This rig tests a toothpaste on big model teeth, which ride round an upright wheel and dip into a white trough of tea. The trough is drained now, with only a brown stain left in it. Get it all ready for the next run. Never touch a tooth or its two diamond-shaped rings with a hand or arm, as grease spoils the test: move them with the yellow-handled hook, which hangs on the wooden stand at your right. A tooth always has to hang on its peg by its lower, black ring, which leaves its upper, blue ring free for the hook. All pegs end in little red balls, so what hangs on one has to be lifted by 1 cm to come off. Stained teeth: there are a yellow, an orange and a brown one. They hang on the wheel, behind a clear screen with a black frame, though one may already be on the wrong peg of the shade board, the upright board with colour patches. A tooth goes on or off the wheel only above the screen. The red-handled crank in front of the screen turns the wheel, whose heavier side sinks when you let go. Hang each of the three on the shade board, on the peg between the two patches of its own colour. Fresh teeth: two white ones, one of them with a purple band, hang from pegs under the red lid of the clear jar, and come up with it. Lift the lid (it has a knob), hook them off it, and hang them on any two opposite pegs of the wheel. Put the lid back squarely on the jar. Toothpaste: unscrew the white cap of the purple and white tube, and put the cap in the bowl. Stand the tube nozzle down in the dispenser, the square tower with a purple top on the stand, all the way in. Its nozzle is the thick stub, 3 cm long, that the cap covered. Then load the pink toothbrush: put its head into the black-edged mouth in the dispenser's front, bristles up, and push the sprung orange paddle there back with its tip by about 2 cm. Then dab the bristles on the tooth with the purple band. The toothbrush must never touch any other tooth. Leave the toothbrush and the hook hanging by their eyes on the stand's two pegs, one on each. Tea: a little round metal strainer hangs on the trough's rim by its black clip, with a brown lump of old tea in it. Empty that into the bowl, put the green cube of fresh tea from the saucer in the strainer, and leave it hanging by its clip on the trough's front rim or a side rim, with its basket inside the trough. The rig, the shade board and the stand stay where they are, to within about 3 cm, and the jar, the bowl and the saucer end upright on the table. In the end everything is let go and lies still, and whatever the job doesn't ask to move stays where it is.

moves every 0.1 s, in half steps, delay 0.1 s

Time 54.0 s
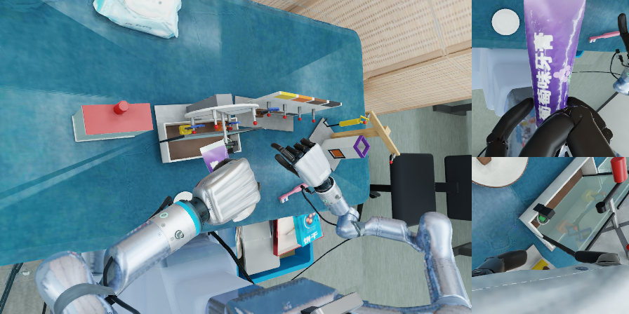C557 R637659261447580528432440542055e722607205 L583628240559574468580454540033e521555198

R510482510485508517500 L537474524489490481490
R511478513477510525500 L549468528483486475490
R510484510485506517500 L535476520489492481490
R510484510485506517500 L535480522489492481490
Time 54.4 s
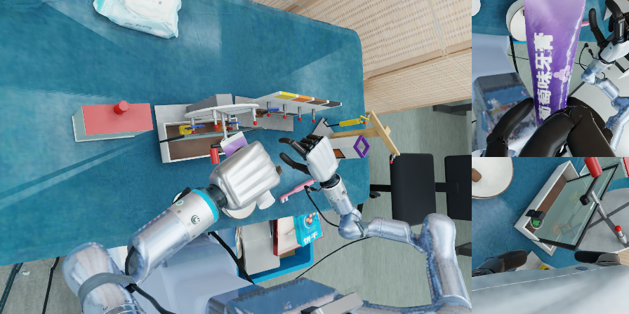C557 R639656263437575521443437553055e724606204 L590622245571562467569448550033e522556200

R511476513479508525500 L549478528481488473490
R513472517477510529500 L557478533479486469490
R511472517477510529500 L556484535479486471490
R513472519477510529500 L556490535479486471490
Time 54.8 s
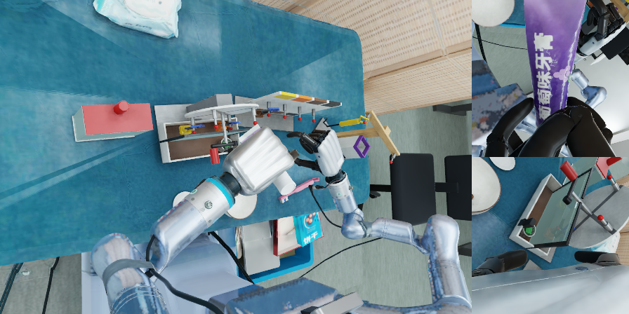C557 R641651265425565513457438565055e725605203 L600618251584543467554444563033e523561203

R513472519477510529500 L557494533479486471490
R513472519477508529500 L554500535477488471490
R511470519477508529500 L556504535479488471490
R513470521477508529500 L554512537479488471490
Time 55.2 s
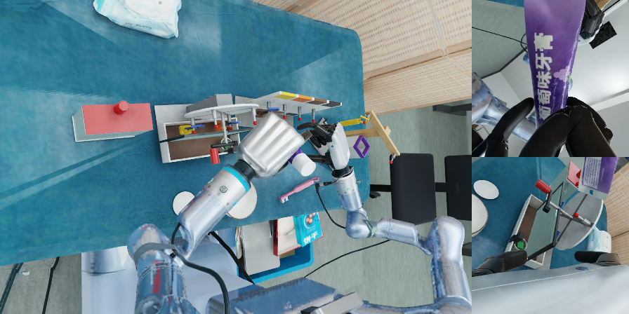C557 R644645269413549508475443578055e727603203 L611618258594520471535446576033e526570209

R511470521477506531500 L554516535479488471490
R513470523479506531500 L552520536479488473490
R511472523479506529500 L550520534481490475490
R507482514487504517500 L531514521489494485490
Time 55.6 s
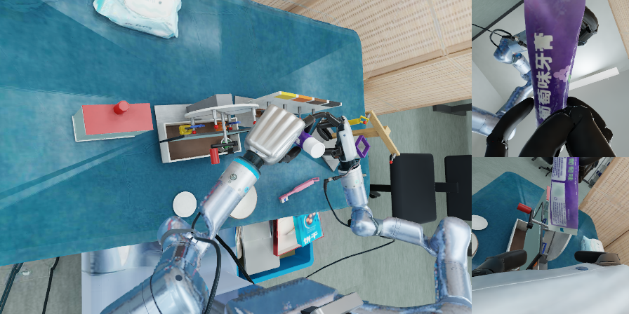C557 R646639273404529505490453588055e728601202 L622622265598498478518453586033e532583214

R503484512489504514500 L525510517491494488490
R503482512487504517500 L527510521489492485490
R505482512489502518500 L529510519489494485490
R504486510491502514500 L521508517493496488490
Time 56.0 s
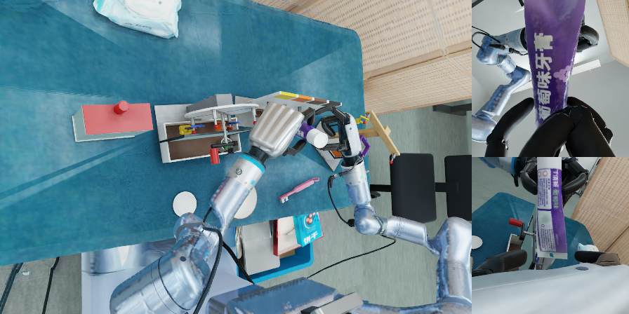C557 R648636275402518505498461592055e729600202 L628624269598486483510459591033e537591216

R504492506496502506500 L512504511496498492490
R500496502 L510504506496498494490
L512504509496496494490
L514504509496496494490
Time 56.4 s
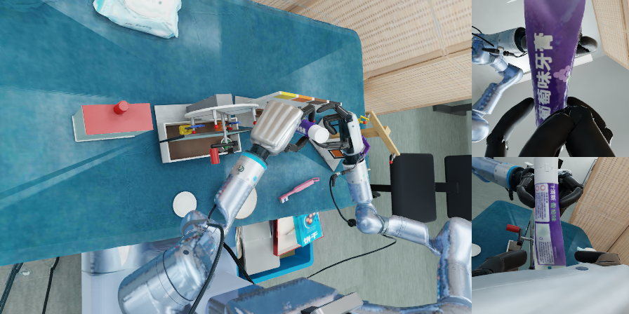C557 R648635276401514505500463593055e729599202 L631626271597480486506462592033e540595216

L512502509496498494490
L510502510496498494490
L512504511496496494490
L508502504
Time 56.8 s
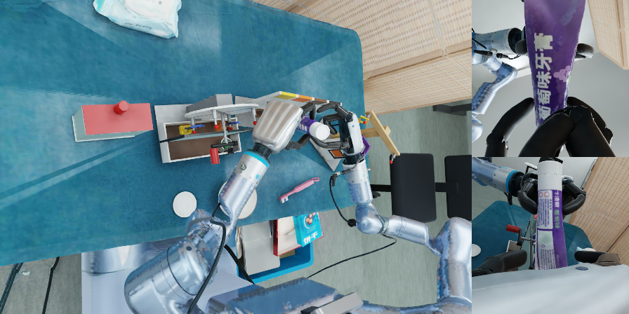C557 R648635276401514506500463593055e729599202 L633627273596476488503464593033e542598217

hold
L498496502
hold
hold
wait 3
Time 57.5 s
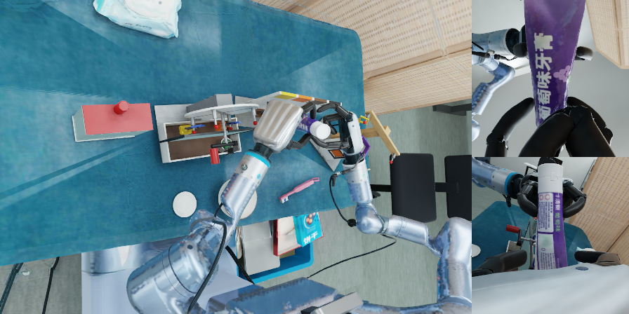C557 R648635277401514506500464593055e729599202 L634627273596475489502465594033e543599217

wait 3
R488500501
R474502501500500498500
R468502501
R474500501
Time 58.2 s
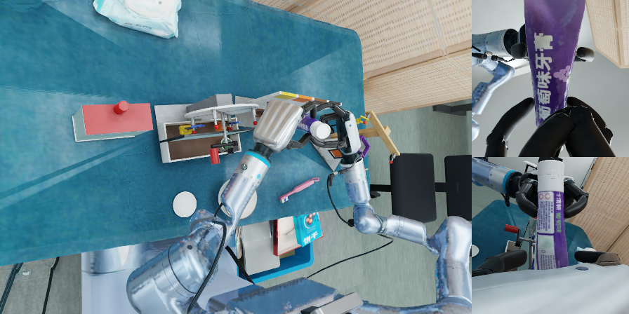C557 R645635277401515506500463593056e728600203 L633627273596475489501465594033e543599216

R480500501500500498500
R488500499
R490500500
R488502501
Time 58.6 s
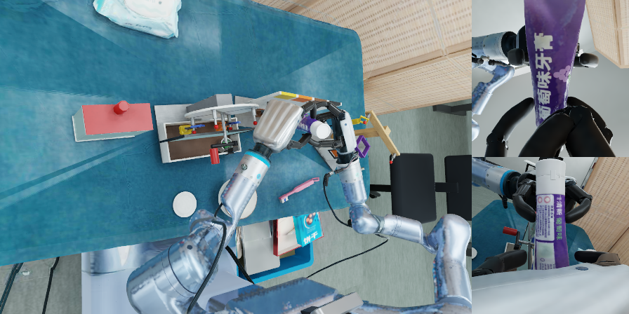C557 R642635277401515506500464593056e726602205 L633627273596475489501465594033e543599216

R484500501500500498500
R486500501
R488500499
R494500500500498498460
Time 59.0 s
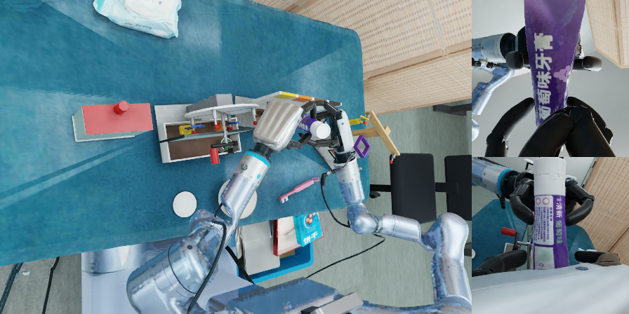C557 R639636277401516506500464593056e725602206 L633627273596475489501465594033e543599216

R498500500500500498460
R502498500500500498465
R502500500500500500465
R502500500502500500465
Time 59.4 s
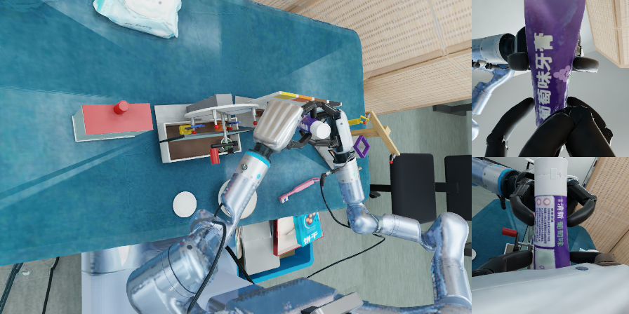C557 R638636277402517505499464593040e725602206 L633627273596475489501465594033e543599216

hold
hold
hold
hold
L502502500498500500527
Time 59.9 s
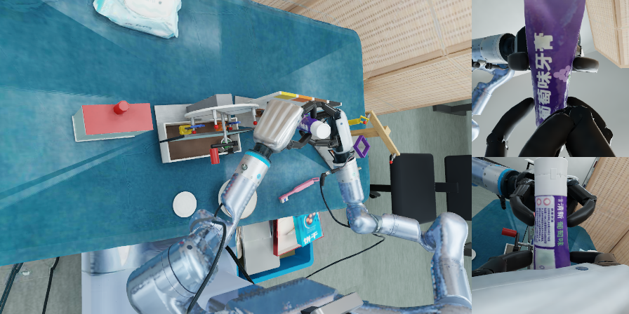C557 R638636277401516505499464593040e725603206 L633627273596475489501464593033e543599216

L502502500498500500527
L500502500500500500518
L502500500500502500506
hold
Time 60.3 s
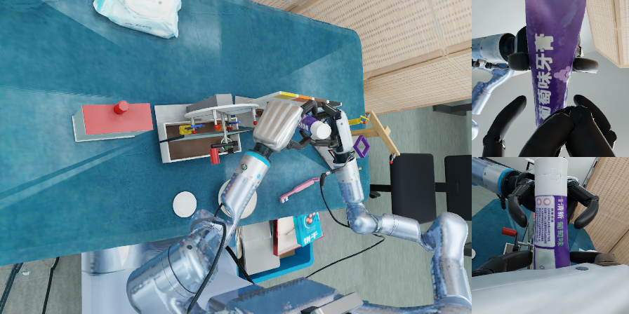C557 R639635277402517505499463593040e725603206 L633627274596474489501465594050e543599216

hold
hold
L484504501
L466508504
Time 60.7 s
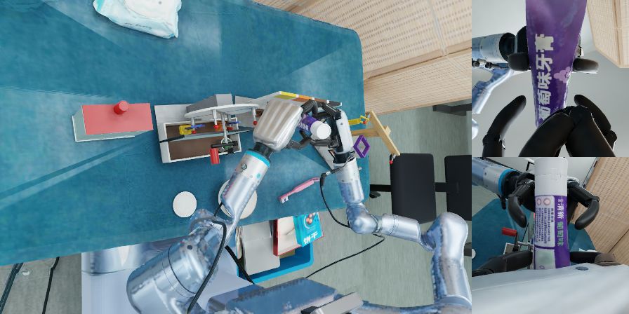C557 R639635277402517505499463593039e725603206 L633627273596474489502465594051e542599216

L454514502504492504500
L456514496508486506500
L466508490510480508500
L477508487513474515500
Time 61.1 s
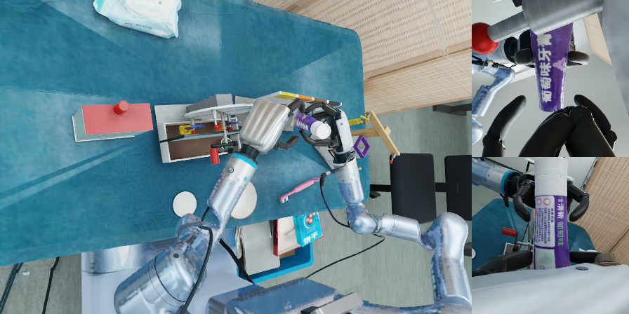C557 R639635277402517505499463593039e725602206 L625629274598479494497461592051e539600214

R504500502503502486490 L478508491513474517500
R506500504507506472490 L474508495513476519500
R504496504507506468490 L474508499513478523500
R504492504507504470490 L478510499513480525500
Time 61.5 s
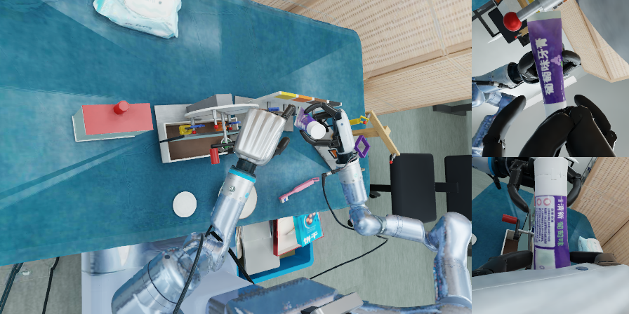C557 R640637278405531509496461592039e725600207 L620631272599495511488449585051e539605212

R506494506507504470490 L482510499513482527500
R506498506505506470490 L484510497513484527500
R504500506503504470490 L488506497513484527500
R504500508503504468490 L492504498515484527500
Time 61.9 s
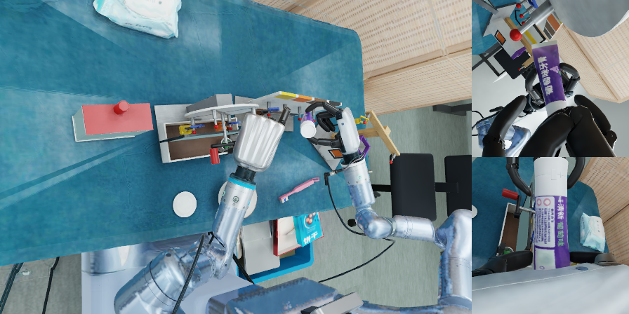C557 R642637279416553515490458590039e725594210 L616633273596514525489438578051e541607211

R503502512503504468490 L496502498515486527500
R502506510501502470490 L496504498515486529500
R500510510497500470490 L500502498507492516500
R498508510495500474490
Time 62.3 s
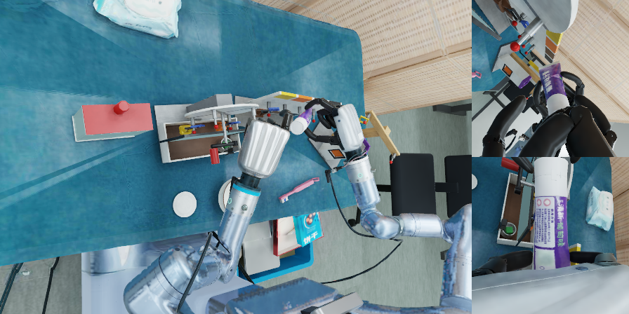C557 R643639281432571517482461590039e722588215 L614634272588530536495429570051e544610212

R496504508495498482490
R490504508495496486490
R486504505493494486490
R484504505491494486490
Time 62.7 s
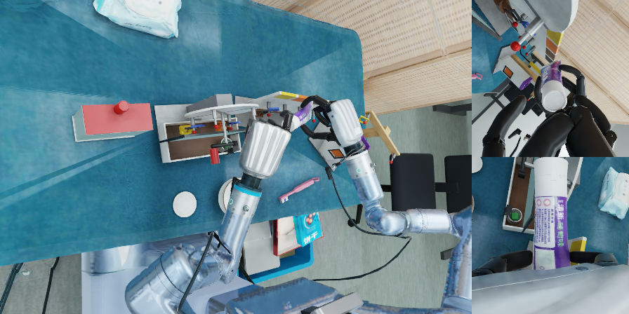C557 R643642282443581513475468592039e718582219 L615634272588531537496428570051e545610212

R488502507493494488490
R492498504496496496490
R496496502
R496496502
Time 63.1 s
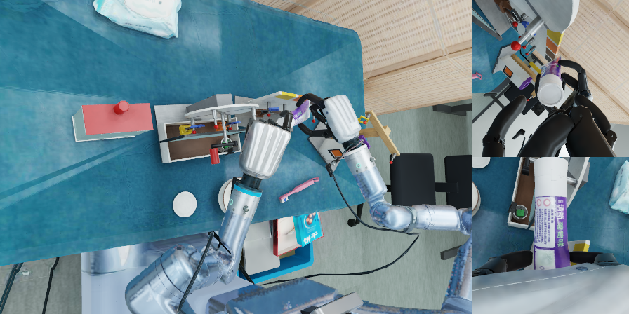C557 R642642283449585508471474592039e715576221 L615634272588531537496429570051e545610212

R496496502
R496496502
R496496502
R496496500
R496498500
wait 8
L516504505
L530508511
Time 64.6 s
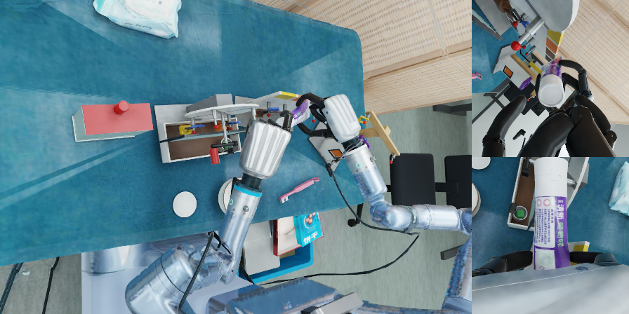C557 R641642283448585507471474592039e715576221 L615634272588530537495429570051e545610212

L524506509
L518506507
L520506509
L522506507
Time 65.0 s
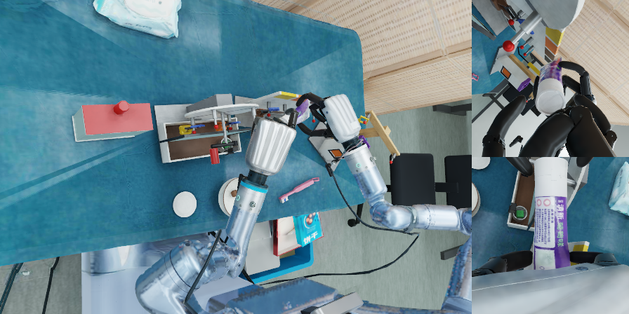C557 R641642283448585508471474592039e715576221 L620635274588530537495429570051e549612212

L514504507
L506504504502500502460
L502502502502500502460
L500500500500500500473
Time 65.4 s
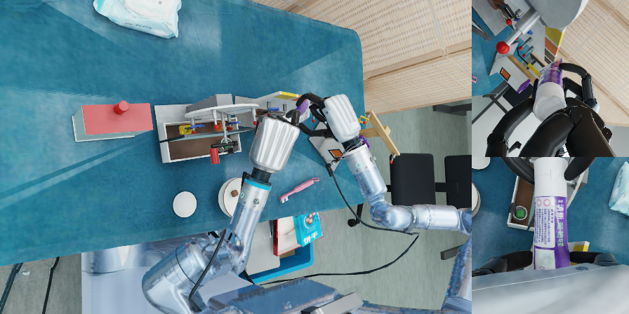C557 R641642283448585508471474592039e715576221 L622636275588530537496428570030e552613213

L500500500500500500475
L500500500500500500475
L500500500500500500475
R502500500510504502490 L500500500476492489490
R502500500520508507490 L502500498451482480490
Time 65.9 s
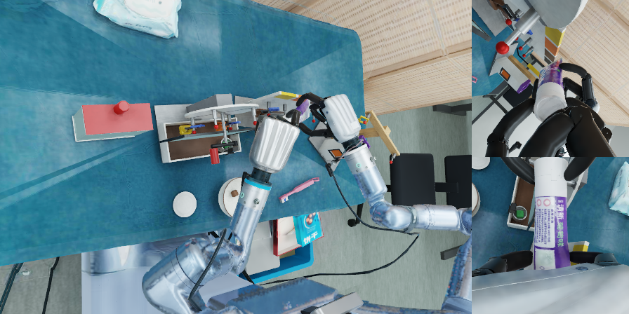C557 R641642283448585509471473592039e715578220 L622636275588530537494430572030e552612213

R506502500524508509490 L504502498439480473490
R506502500524508511490 L502500498439480471490
R506502500524510511490 L502500500439480473490
R506502500524510511490 L502500500439480473490
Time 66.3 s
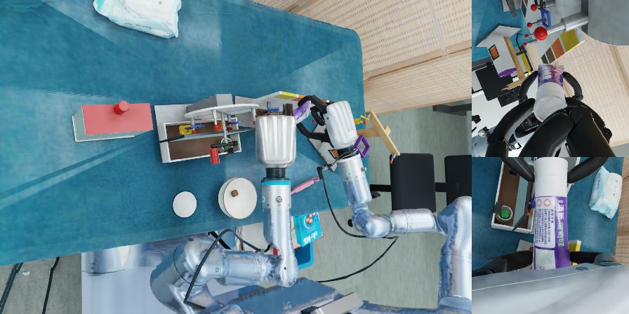C557 R641642283443578525478456587039e714591219 L622636275587531538472468591030e553611214

R506502500524510511490 L502498498441480473490
R508502500524510509490 L500500498441480473490
R506502500524510509490 L502500498439480473490
R508502502524510509490 L502500498439478473490
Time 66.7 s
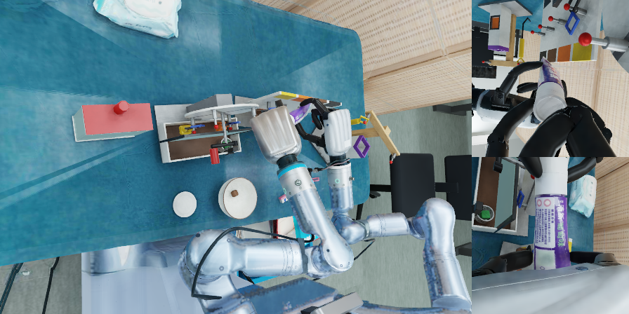C557 R641642283440568542487440579039e710604216 L622635275587531538457515589030e558607218

R506502500524508509490 L504500498439478473490
R504502500524508509490 L504500498439480473490
R502502500514506507490 L498498496465490484490
L492496492490498496490
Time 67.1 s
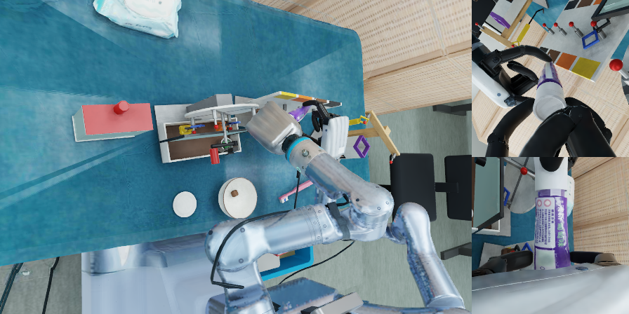C557 R642642284438556555496428569039e705614213 L622635276587531538451555568030e563601222

R504502500 L492498492e482488503
R506502500 L496500494e484488503
R506502500
R504502500
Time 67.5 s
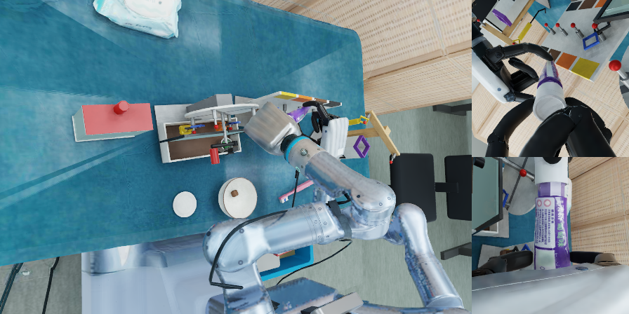C557 R642642283438555556497427569039e704615212 L621635275587531538451557566030e561599222

R504502502
R506502502
R504502500
R504502500
R504502502
R506502502 L480494489
R506502502 L459486480500502502490
R522500499503502488490 L469498475504514510490
R538496496507504478490 L489512473507524516490
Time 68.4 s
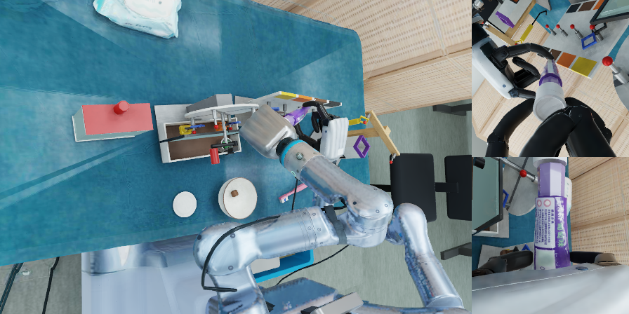C557 R642642283439556556496427568039e705615212 L616633272588532535452556568030e557599222

R552492490509504472490 L497518482509526520490e480486501
R559490489512504466490 L501520484511526523490e484482503
R564488491512506464490 L503520482513528523490
R563488489512506464490 L503520482513530521490
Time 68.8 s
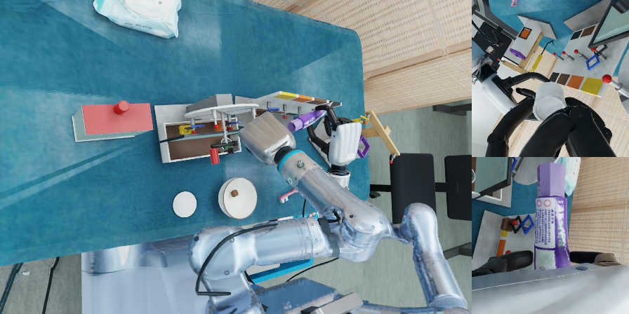C557 R653640282454563562482424563039e711610212 L617638266588544519460545580030e554597221

R565488489510504464490 L503522482511530519490
R565488489510504464490 L503524482511530519490
R565488489512506464490 L503524482511530519490
R563488489510506464490 L503524482513530519490
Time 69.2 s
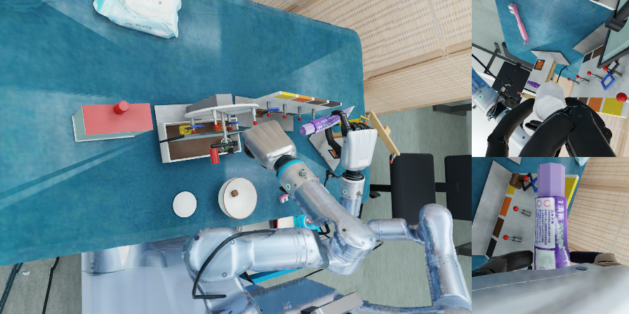C557 R665637280474567569464427557039e718603211 L618643261583555502476534591030e552598221

R563488489510508464490 L505526482513532517490
R565488489510508464490 L505526480511532515490
R563490487510506466490 L505526480511532515490
R565488489510506464490 L505526480513532515490
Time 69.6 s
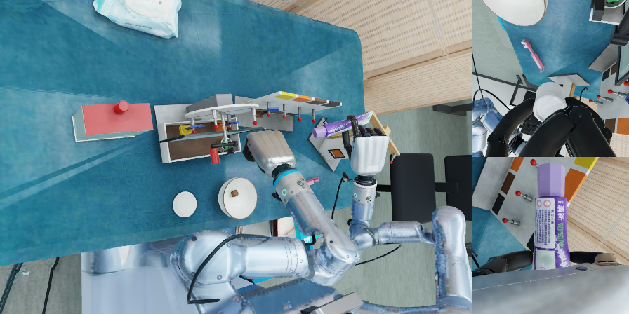C557 R678634278495566575448434554039e724597210 L620649255574565487495525597030e550598220

R563490489508508464490 L505528480513532513490
R563490489508508464490 L505528480513534513490
R563492487508508464490 L505528478514534511490
R565492487508510462490 L505528478514534511490
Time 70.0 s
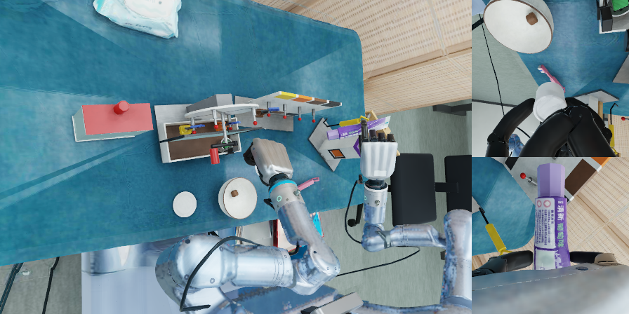C557 R690632276515559579435445553039e728591208 L621655250563574475518517597030e546599218

R565494487508508464490 L505530476514534511490
R565494487508508464490 L507530476514534511490
R567496487506510462490 L505532474516534509490
R565496487506510464490 L505530474516534509490
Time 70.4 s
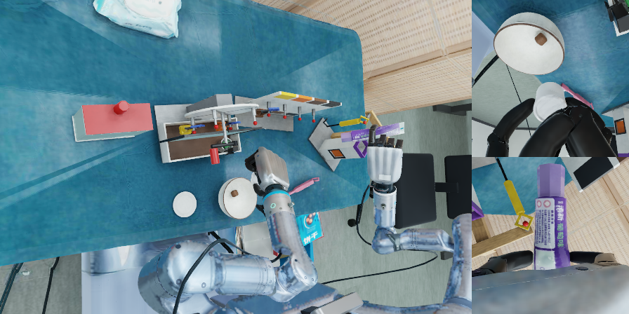C557 R702630273534547581425461554039e731587205 L623662244549581467542511590030e542601216

R565500487506508462490 L503530474516534509490e482500491
R565502487504508462490 L505530474518534507490
R565504487502510462490 L503532472518534507490
R565506485502510462490 L505532470518534507490
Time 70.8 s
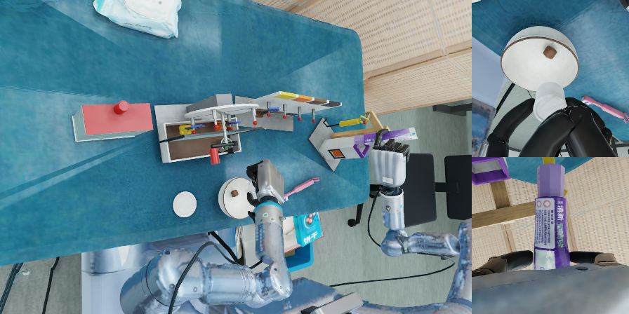C557 R715629271550532580421479557039e734584202 L624669237535587466563505577030e538602213

R563512485502508466490 L505532472518534507490
R555516486501506470490 L505530474516532507490
R534512492501504480490 L501518486512520505490
R516522495498502490490 L500506498506506500490
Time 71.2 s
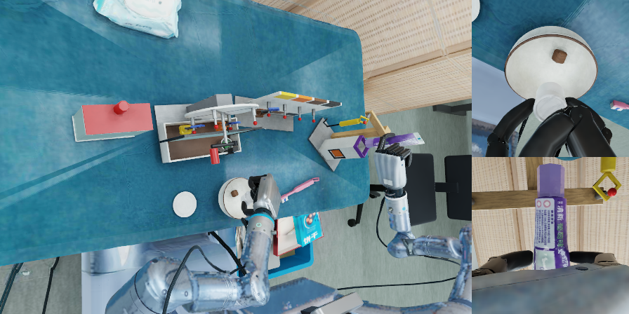C557 R726631269559518578421496561039e736584199 L625675230523592469579501561030e536604210

R510530494 L500500506
R510534494498502496490 L500500506
R508526496 L500500506
R506520498 L500500506
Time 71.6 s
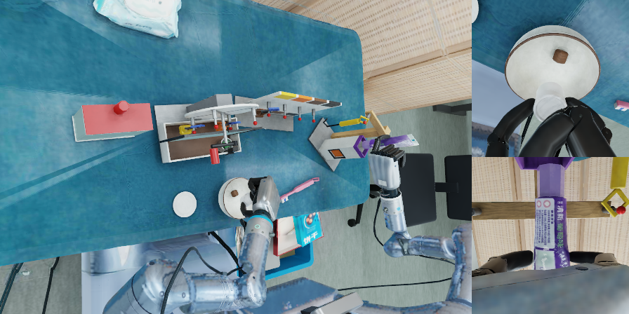C557 R727636269560516578421499561039e736588198 L625676230523592469580500560030e535604209

R506518498 L500498506
R506518498 L498498506
R506518498 L498498506
R506516498 L500498506
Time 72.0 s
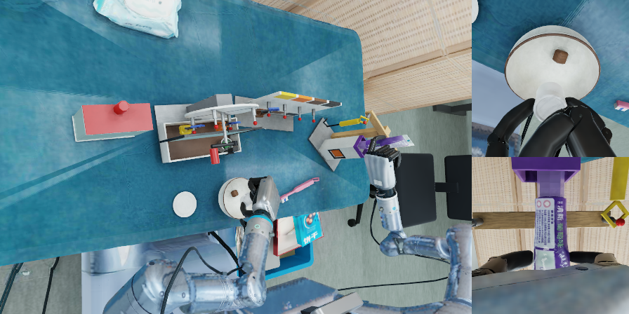C557 R727639269560516578421499561039e735591198 L625676230523592469580500560030e535604209

R506512496 L500498506
R504508496 L500498506
R504504498 L500498506
R506502498 L500498506
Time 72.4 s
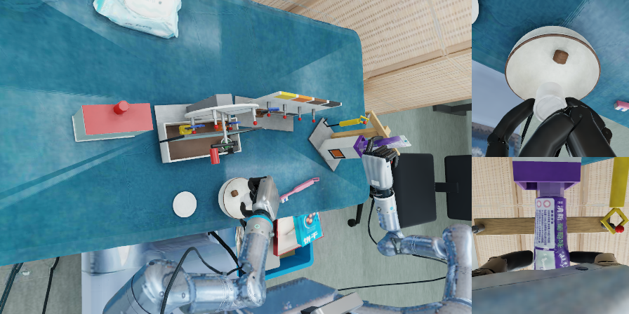C557 R727641268560516578421499561039e735593197 L625676230523592469580500560030e535604209

R506502498 L500498506
R506502498 L500498504
R506502498
R506502498
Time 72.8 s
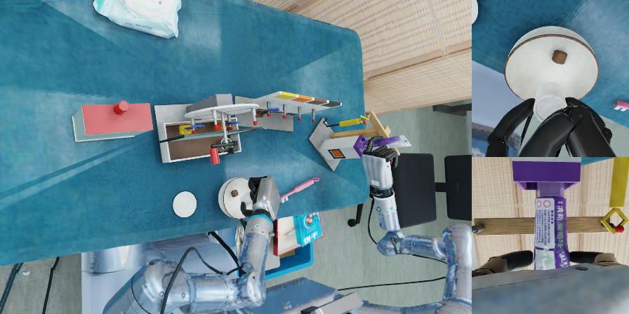C557 R728641268560516578421499561039e735593197 L625676230523592470580500560030e535604209

hold
hold
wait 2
R500506500
R500512500500502500490
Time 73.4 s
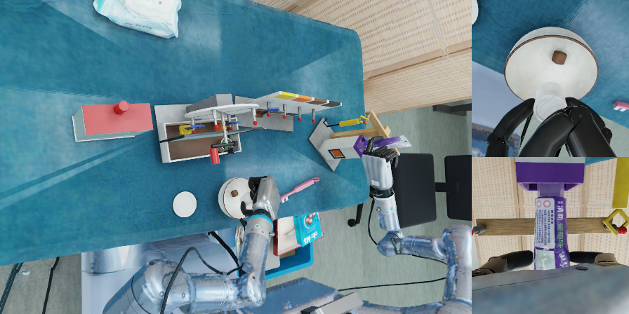C557 R728641268561516578421500562039e735594197 L625675231523593470580500560030e535604209

R498516500
R498512500
R500512500
R500514500500502500490
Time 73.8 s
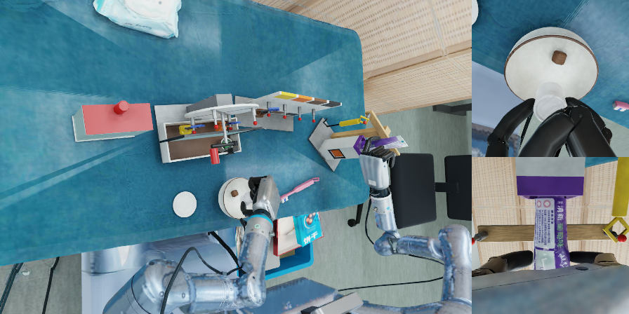C557 R728644268561516577422500562039e734596197 L625675231523593470580500560030e535604209

R500516498
R498512500
R498512500
R498514500
